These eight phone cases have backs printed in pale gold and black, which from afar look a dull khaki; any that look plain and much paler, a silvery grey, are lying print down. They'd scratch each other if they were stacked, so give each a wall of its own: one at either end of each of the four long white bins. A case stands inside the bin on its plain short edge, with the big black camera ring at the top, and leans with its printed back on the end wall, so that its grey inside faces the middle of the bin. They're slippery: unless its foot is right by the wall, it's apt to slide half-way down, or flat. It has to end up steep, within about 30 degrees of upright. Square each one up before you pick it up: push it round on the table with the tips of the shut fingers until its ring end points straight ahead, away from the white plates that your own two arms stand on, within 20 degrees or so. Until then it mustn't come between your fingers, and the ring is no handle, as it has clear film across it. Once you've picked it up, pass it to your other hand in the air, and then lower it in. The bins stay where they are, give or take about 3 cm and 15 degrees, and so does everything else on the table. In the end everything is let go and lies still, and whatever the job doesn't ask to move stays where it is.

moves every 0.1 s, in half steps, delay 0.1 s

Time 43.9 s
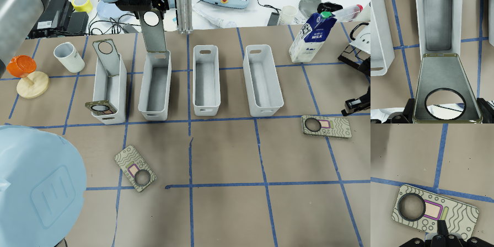C565 R625653325494600505599506512000 L466612397502597525400500506078

R572526505488524486500 L498504504
R544516504494514492500 L498504502
R524508502496508496500
R514504502
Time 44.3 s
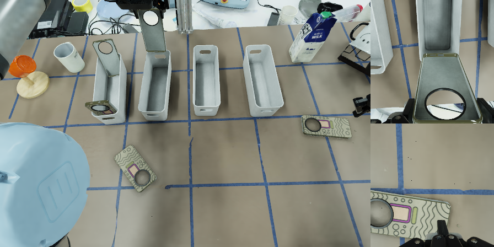C565 R633656325500600500600500503000 L466612397502597524400500506078

R508502500
R504500500
hold
hold
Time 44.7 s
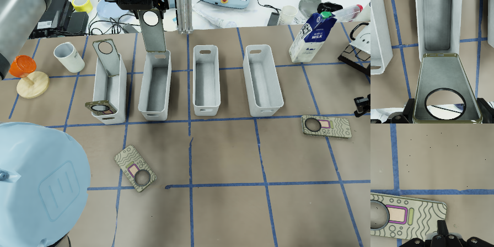C565 R634656325500600500600500502000 L466612397501597524400500506078

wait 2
R500506508 L502510500
R500510518 L504522498
R500528540 L504552498502502500490
R499544562 L504580498
R499566564 L504602498
R499586558 L504614498
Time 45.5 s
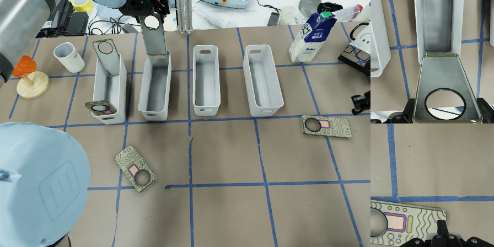C565 R634659329500600499600500501000 L466618397501597524400500506078

R498582540 L504616498
R498574524 L502616498
R498550502 L502598496
R498532484 L502580496
